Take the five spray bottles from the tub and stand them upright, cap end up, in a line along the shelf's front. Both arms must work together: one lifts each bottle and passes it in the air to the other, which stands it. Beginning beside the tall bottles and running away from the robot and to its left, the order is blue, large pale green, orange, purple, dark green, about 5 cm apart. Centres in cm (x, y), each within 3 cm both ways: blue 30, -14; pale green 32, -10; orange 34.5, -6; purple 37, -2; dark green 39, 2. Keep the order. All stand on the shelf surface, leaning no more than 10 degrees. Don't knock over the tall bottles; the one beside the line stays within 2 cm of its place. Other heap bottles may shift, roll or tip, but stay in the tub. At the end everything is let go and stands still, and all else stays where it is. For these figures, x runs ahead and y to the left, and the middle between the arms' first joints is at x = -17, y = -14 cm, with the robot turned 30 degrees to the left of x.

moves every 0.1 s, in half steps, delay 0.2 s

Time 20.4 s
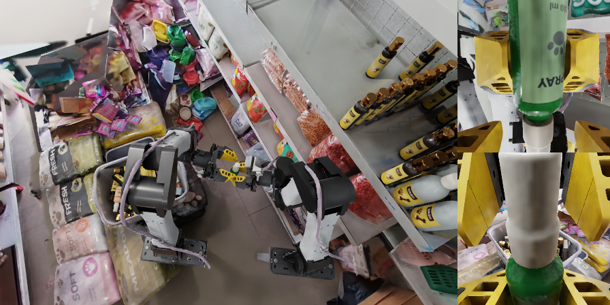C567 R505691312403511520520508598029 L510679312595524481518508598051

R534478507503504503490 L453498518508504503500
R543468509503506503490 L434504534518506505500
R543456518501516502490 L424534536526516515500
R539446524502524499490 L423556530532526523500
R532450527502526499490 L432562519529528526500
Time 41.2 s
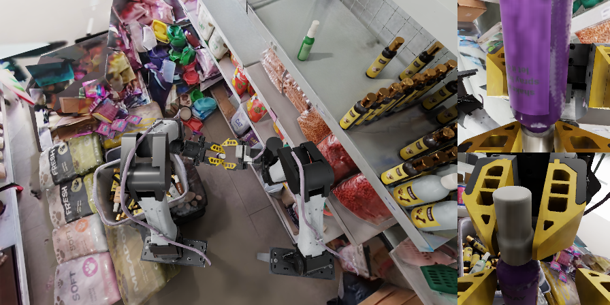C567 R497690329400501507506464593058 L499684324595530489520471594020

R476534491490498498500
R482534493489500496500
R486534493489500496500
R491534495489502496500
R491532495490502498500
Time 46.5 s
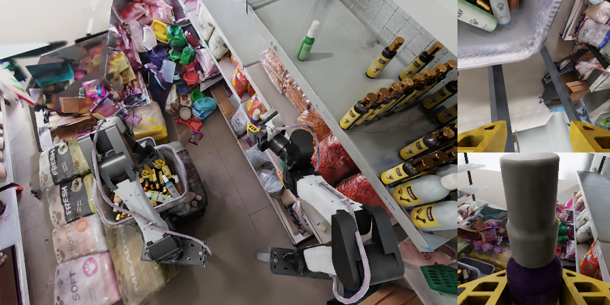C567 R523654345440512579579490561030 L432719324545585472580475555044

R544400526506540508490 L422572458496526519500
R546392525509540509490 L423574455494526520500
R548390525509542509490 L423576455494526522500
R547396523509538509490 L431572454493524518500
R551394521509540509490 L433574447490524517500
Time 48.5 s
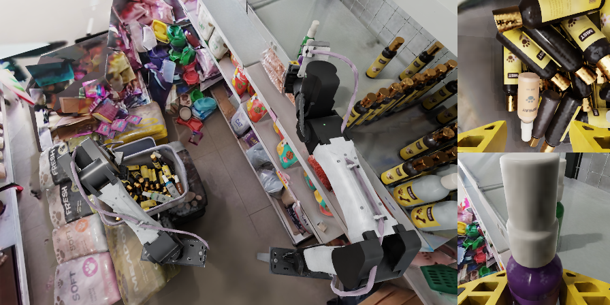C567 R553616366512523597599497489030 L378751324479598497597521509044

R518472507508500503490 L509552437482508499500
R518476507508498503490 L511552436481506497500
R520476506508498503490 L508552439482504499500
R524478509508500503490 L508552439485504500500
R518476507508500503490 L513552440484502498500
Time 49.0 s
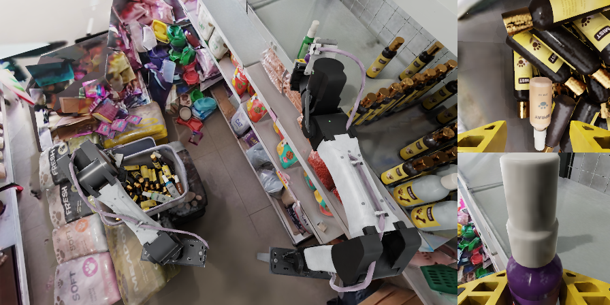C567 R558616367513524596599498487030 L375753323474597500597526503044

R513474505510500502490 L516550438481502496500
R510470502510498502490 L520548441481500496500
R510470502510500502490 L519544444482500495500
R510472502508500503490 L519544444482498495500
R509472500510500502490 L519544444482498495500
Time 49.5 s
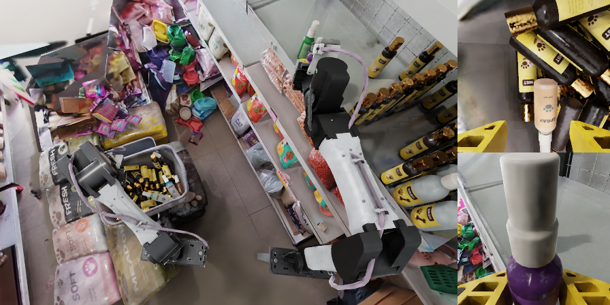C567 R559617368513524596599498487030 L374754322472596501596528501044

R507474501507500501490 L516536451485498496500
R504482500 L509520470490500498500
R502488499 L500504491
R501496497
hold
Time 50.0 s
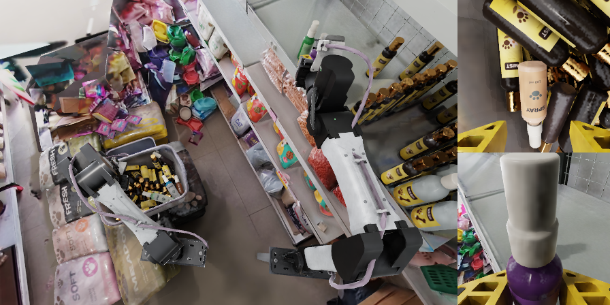C567 R560614369513520597599499487030 L377760315475597493597525500044

hold
hold
R508508514 L492520501
R515512528 L486542502498498501500
R517520538 L477560502
R513526540 L470558507
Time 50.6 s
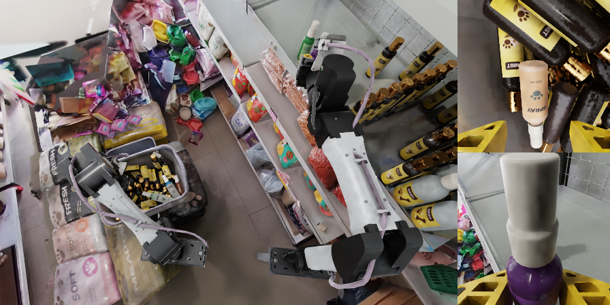C567 R561613369513520597599499487030 L377762315475596493597525499044

R509524535 L464544514
R504510524 L468520516504498505500
R502508519 L471514517
R500506515 L472514517
R503510516 L475518513
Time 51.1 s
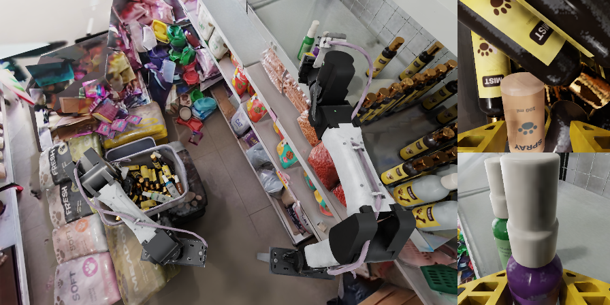C567 R564618375513522597599500487030 L375773313476597490597524500044

R505514515 L480518509
R504514514 L481514511
R500514511 L482512513
R500516509 L482514513
R499520507 L483514510
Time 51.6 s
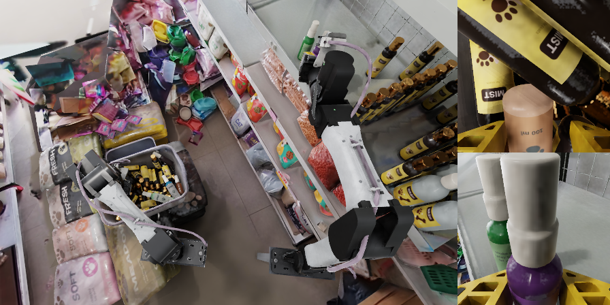C567 R565619377513521597599500487030 L373777314476596490597525500044

R499526507 L484512509
R498528505 L486508508
R500532504 L486506508
R500532504 L486506508
R500532504 L486506508
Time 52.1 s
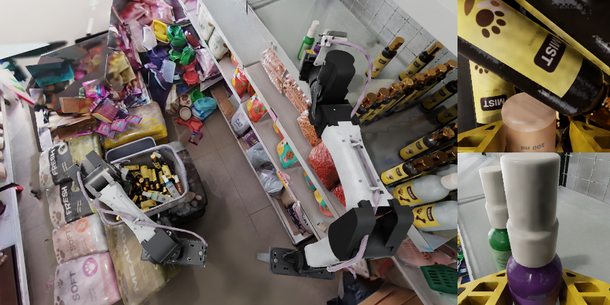C567 R565617377513519597599500487030 L372778314475596490597525500044

R500532504 L487504506
R500530504 L488504503
R499522503 L488504503
R500510500 L488504503
R500508500 L488504503
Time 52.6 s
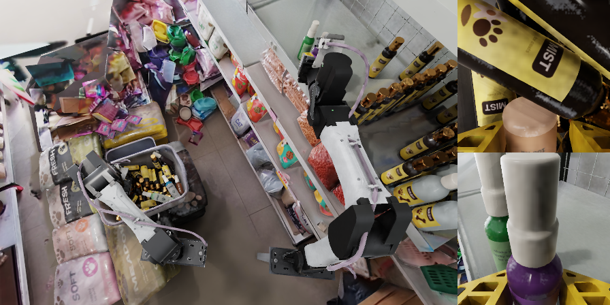C567 R565620378512520597599500487030 L372779315475597491597525500044

R500508500 L488504503
R500508500 L488502503
R500508500 L488502503
R500508500 L488504503
R500508500 L488502503
R500506500 L488502503
R500506500 L488502503
R500506500 L488502503
R500506500 L488502503
R500502500 L488504503
R500498500 L488502503
R500498500500500500526 L488502503501500502460
R500498500500500500526 L488502503501500502460
R500498500500500500521 L492502501501500502467
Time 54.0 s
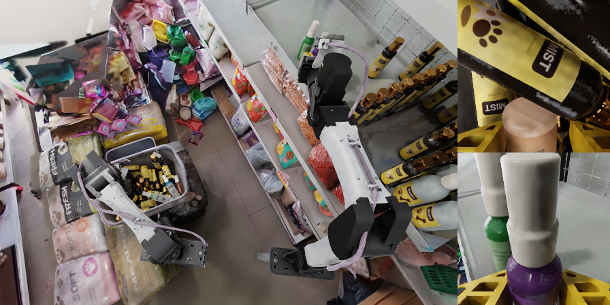C567 R565620378512520597599500487031 L371779315475596491597525500038

R500490500 L494500501501500502468
R500486500 L494500501501500502468
R500484500 L494500501
R500486500 L501478502
R500484500 L510454502
R500484500 L516426506500498500490
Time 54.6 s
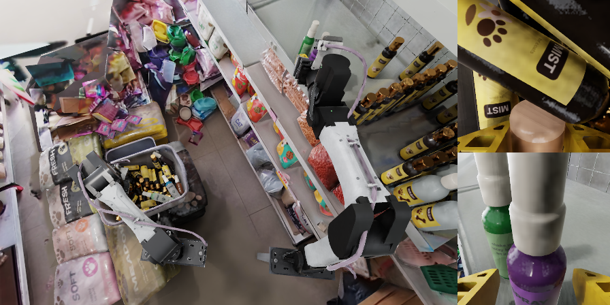C567 R565622378512521597599499487054 L371779315475596491597525500033

R500484500 L520400511
R500484500 L517384523503496501490
R500486500 L522378530500488500490
R500488500 L533378536497480499490
R500492500 L543382542497476497490
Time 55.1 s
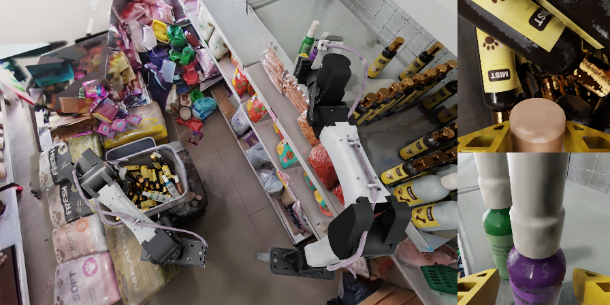C567 R565622378512521597599499487054 L374770312478597488598522500033

R500494500 L533406540501478502490
L530410543502476504490
L537404545502472504490
L546394550501470502490
L530404557505476507490
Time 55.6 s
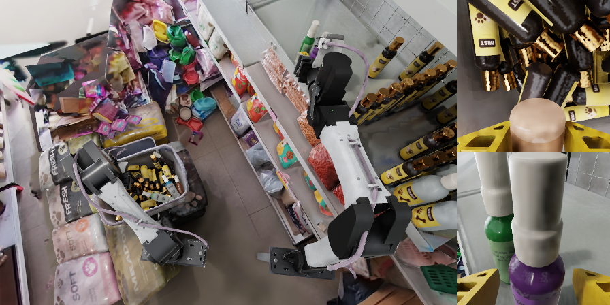C567 R565620378512520597599499487054 L384757313489596476598514511033

R499498494 L535410559508474508490
R498498486 L549412552505472502490
R497496479 L568410549501470497490
R497498479 L552420553507476501490
R495496465 L553424555508474503490
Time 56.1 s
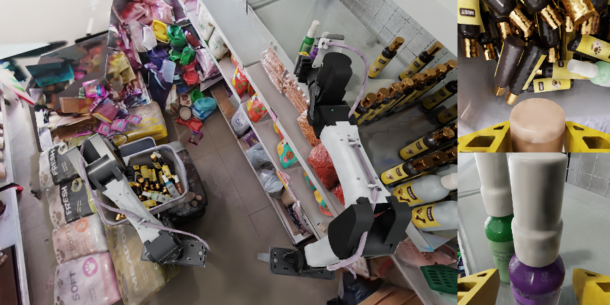C567 R565620378512520597599499487054 L393747315497594466597512523033

R494496452 L565422548504470500490
R493494444 L578418548503468497490
R493496455 L563428549506474499490
R491498449 L564430550508472499490
R488504439 L573428546505470498490
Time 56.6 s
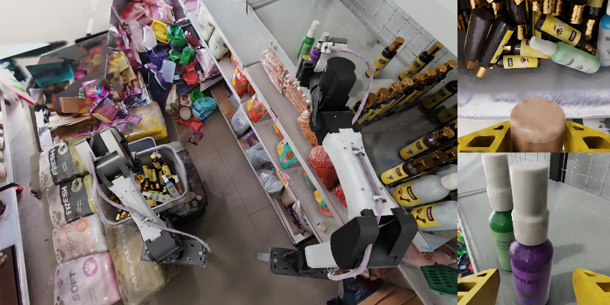C567 R565618372512519597599500487054 L406739318506591459593510536033

R485502428 L587424544502468495490
R489496441 L573432546505474498490
R485502441 L575434546505472498490
R479516437496502502500 L580430541502470495490
R473524429495500504500 L592424540499468492490
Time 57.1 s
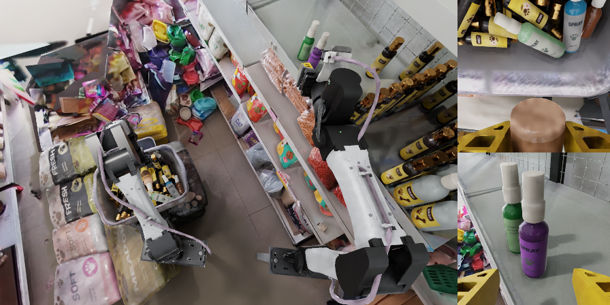C567 R563615362511518598599499489054 L418733322516588456587508549033

R481516443 L578434542505474496490
R472526456499500507500 L580434541505472496490
R459546468498498510500 L586430536501470493490
R446560472498496514500 L597424536498466490490
R461546476497498512500 L582432538501472493490
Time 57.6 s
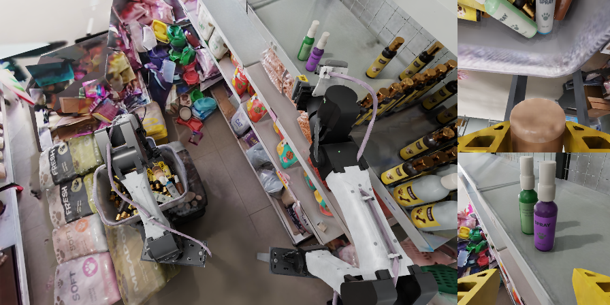C567 R558617352508519598600501491054 L431728324527584454579508561033

R464542479499500513500 L584430537501472493490
R461540480502500514500 L590428535500470491490
R450552481500496515500 L600422534498466490490
R462548484499498512500 L586428532500472491490
R463548486497498512500 L589428533500470489490
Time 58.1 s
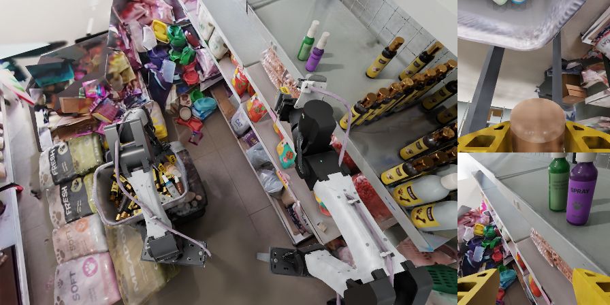C567 R547625350502519598600508497054 L445722327538580453570508571033

R459554487498498514500 L593424531500470489490
R449566490498496514500 L603420531496468486490
R464566492494498511500 L589424528500472489490
R465576489491498510490 L593426527497470488490
R461576487494498511490 L596424525494468487490
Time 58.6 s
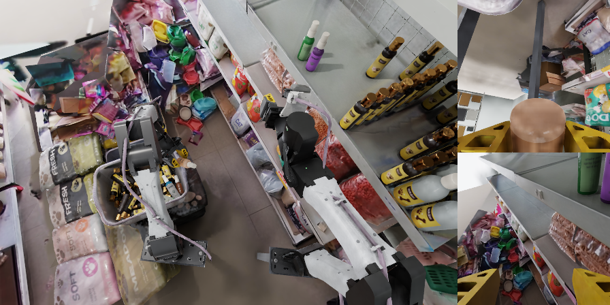C567 R538631348495517598599516502054 L458716331549575456559509580033

R453582483495496513495 L607420525494466485490
R466576487491498509500 L591426519494472487490
R470578483491498509500 L593424518494470485490
R469574479494498511500 L597424516491468484490
R463586475492496512500 L609420513490466483490
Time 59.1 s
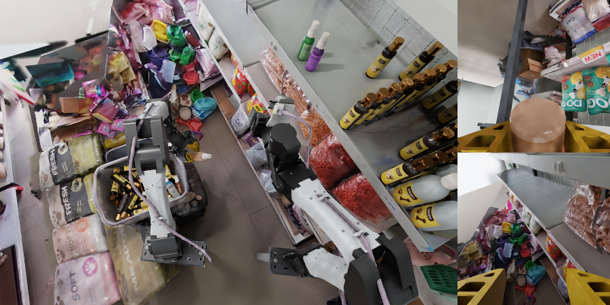C567 R529640347489516598597523507045 L472711335559570461546510588033

R473578479491498509500 L595426506490472483490
R473580475491496510500 L593426503487470482490
R470582467495496513500 L591428503485466480490
R467592464492494512500 L592428501482466479490
R470602461490494511500 L589426498481468478490
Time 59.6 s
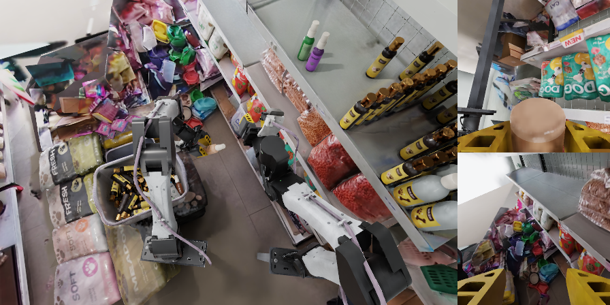C567 R522650344483514598594531512045 L485705339569565468533511594033

R476594460492494512500 L579428496482470479490
R479588461491494510500 L568432492483474481490
R490568472490498507500 L553438487486480484490
R492558473492496506500 L541444484490488487490
R494548472495496509500 L532448484493492488490
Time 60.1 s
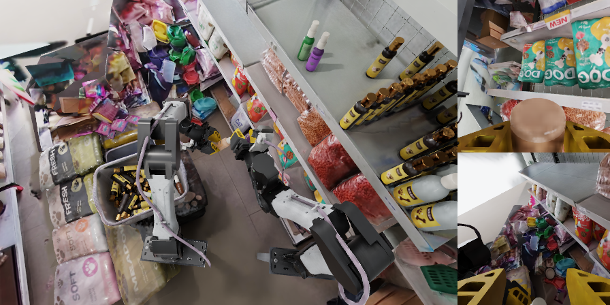C567 R516663339476512596591539518045 L496701342577559477518515597033

R492556471492494508500 L528452485495496489490
R492556471492494506500 L528452483496498491490
R493546475492494506500 L528454483498498490490
R493542475493494505500 L523458488499498492490
R490540474493494505500 L515470494499498494490
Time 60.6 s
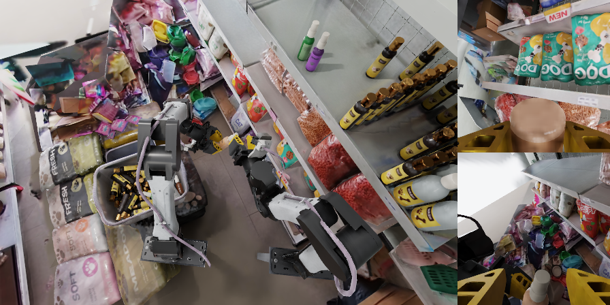C567 R514668336474511596588544519045 L498699341580556478515518597033

R490542474493494503500 L507486497
R492542473493492503500 L502498495
R496536476493494503500 L500502496
R497534477492494501500
R496526480494496501500
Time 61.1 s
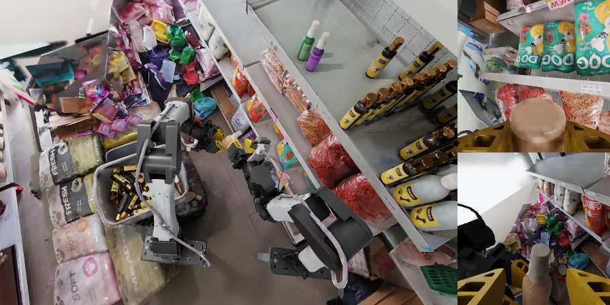C567 R513672335471509595586547521045 L500695340582553478514518597033

R496524482496496500500
R498524481495496498500
R499524483493496499500
R499518487
R499510492
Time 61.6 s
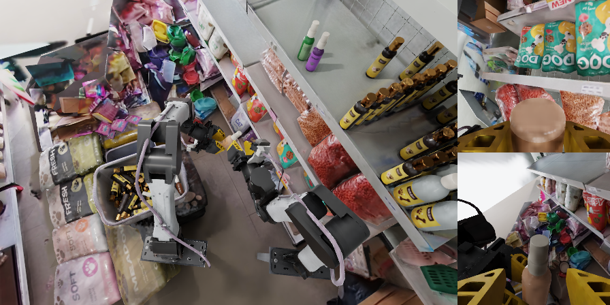C567 R513673333470510595585548522045 L500695340582553478514518597033

R500506496
R501504497
hold
hold
hold
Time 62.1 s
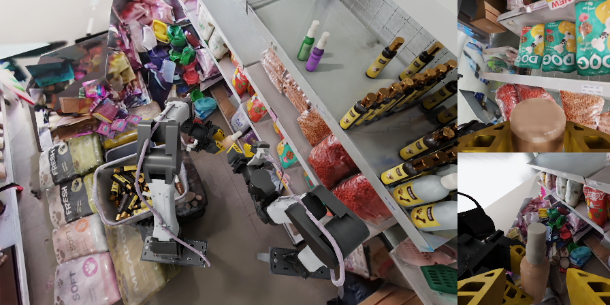C567 R513675332469512594585549522045 L500695340582553478514518597033

hold
R495500518502502504500
R489500533503504507500
R489494535504504509500
R489482540507504510500
R491478539509504509500
R492480541508504508500
R495482537508504508500
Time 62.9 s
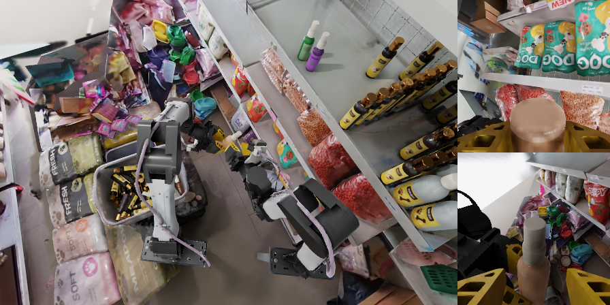C567 R510678335469513594584550521045 L500695340582553478514518597033

R497480532508504508500
R499482531507504506500
R499482531504504505500
R499482533506504504500
R498484529504502505500
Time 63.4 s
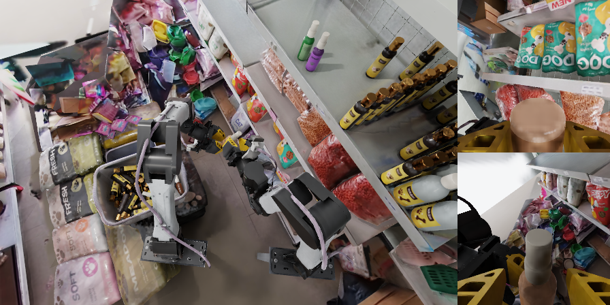C567 R509678339469511595583552521045 L500695340582554478514518597033

R502490523
R502488519
R503488516
R503488516
R503488516
